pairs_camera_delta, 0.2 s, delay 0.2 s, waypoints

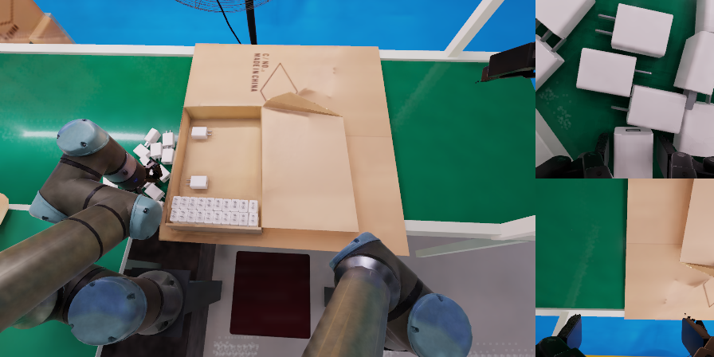R 376 -158 398, 5 -16 99, -100 -3 5, 87. L -345 36 776, 3 35 94, 60 -76 27, 45. Camera 750, -2 -36 -93

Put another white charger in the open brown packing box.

L: position x=+0 y=+1 z=+1 rotation rx=-0.1 ry=+0.0 rz=+0.0 grip=-42
